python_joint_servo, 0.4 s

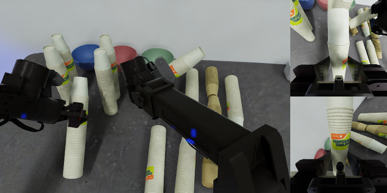R joints 36 136 117 -20 45 72, 569 -49 161, 85 -25 -47, -51 -61 -60, 49. L joints -13 91 72 -36 12 -7, 394 172 157, 48 -34 -81, -23 -94 26, 49. Camera 72 -47 607, 68 7 -73, 10 -100 0
right.servo_j([0.620, 2.365, 2.040, -0.343, 0.785, 1.258])
right.gripper.move(0.049)
left.servo_j([-0.218, 1.582, 1.265, -0.632, 0.214, -0.130])
left.gripper.move(0.049)

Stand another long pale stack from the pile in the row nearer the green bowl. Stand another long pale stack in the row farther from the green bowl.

right.servo_j([0.760, 2.371, 1.907, -0.119, 0.996, 0.993])
right.gripper.move(0.038)
left.servo_j([-0.058, 1.513, 1.115, -0.304, 0.382, 0.006])
left.gripper.move(0.038)
